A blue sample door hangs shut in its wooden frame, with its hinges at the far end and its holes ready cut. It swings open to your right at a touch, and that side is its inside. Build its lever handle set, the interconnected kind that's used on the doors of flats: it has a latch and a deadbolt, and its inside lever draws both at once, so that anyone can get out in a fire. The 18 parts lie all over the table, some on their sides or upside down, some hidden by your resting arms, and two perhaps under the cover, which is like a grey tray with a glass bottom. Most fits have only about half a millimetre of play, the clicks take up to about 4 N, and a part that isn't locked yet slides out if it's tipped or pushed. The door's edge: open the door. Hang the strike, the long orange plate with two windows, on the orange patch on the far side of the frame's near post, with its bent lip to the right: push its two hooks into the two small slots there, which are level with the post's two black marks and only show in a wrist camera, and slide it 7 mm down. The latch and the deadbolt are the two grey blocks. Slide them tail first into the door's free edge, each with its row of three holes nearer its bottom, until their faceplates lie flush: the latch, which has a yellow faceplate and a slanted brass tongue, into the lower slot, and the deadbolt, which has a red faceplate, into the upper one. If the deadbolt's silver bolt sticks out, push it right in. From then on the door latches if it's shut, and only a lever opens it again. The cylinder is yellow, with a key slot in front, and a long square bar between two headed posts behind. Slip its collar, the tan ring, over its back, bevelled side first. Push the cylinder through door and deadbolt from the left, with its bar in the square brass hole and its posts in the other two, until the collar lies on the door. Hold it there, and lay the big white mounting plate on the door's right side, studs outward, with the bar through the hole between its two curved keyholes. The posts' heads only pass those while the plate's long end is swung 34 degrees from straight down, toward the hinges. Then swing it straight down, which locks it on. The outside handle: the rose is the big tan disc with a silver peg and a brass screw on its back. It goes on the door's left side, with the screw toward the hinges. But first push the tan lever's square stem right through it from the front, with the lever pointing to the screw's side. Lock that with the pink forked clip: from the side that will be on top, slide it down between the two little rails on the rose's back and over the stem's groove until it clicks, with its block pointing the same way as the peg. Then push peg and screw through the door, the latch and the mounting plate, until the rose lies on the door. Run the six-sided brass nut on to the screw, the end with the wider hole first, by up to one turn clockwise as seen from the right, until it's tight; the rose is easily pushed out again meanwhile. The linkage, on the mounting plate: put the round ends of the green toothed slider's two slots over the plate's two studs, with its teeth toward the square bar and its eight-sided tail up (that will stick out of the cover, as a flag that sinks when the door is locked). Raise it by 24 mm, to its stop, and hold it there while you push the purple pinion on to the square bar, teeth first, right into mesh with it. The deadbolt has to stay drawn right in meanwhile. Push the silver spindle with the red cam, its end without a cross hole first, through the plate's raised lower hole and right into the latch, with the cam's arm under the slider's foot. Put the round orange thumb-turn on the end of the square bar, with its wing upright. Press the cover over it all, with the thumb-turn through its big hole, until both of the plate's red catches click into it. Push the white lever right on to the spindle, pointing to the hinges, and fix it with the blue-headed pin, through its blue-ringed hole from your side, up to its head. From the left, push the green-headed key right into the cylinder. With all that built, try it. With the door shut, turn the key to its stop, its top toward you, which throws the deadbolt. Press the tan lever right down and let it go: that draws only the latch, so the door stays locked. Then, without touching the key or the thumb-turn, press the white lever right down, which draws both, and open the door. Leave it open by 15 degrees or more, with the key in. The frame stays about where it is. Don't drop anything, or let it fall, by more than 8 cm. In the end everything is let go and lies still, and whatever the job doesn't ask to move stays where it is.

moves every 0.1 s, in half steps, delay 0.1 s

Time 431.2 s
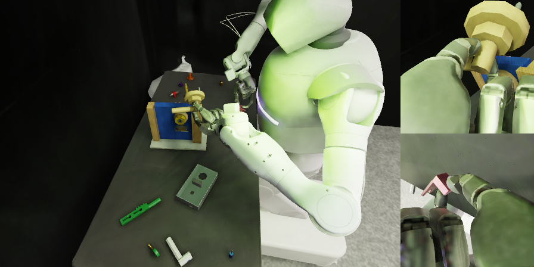C546 R547680469462570439421510561008e586592550 L493635416449467580502592540018e579634315

hold
hold
hold
R500512500
R500524500
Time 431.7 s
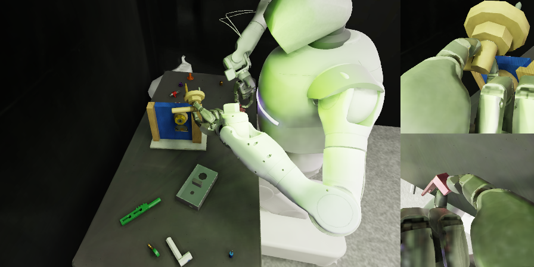C546 R547680469462570439421510561008e585590549 L493635416449467580502592540018e579634315

R500524500
R499522502e464486488
R499526502e458484485
R499528502
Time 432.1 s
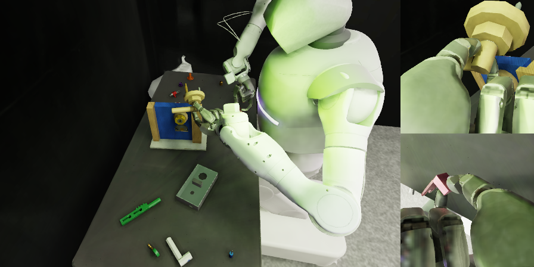C546 R547685469462570439421510561008e580590548 L493635416449467580502592540018e579634315

R504528501
R501522502
R501506511e487486493
R503490519e501476498
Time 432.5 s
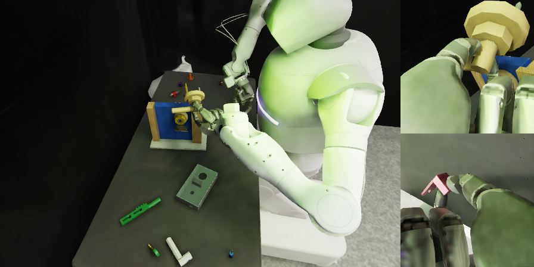C546 R547690470462570439421510561008e576590546 L493635416449467580502592540018e579634315

R502484523
R502486523
R502486523
R503484521e512478501
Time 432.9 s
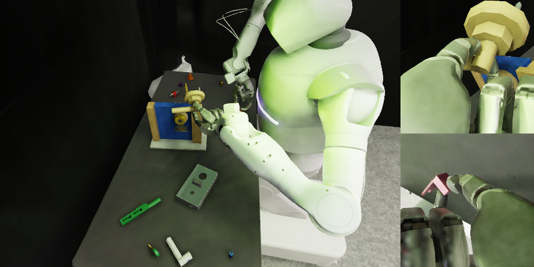C546 R548687475462570439421510561008e579587547 L493635416449467580502592540018e579634315

R503482521e505470497
R501480521
R503482521
R502484517e505476497
